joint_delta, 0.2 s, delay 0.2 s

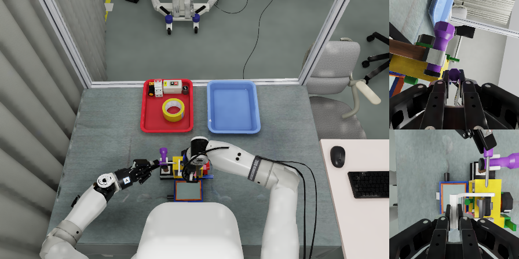R joints -78 -14 83 -82 13 -24 71, 402 12 227, -1 25 -97, 100 1 -1, 13. L joints -29 37 -50 -73 57 -6 -36, 459 131 178, 50 -85 -13, 26 1 97, 16. Camera -14 -23 1292, 49 0 -87, 1 -100 0

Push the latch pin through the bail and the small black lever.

R507502504505509497492487 L500500500500500500500484
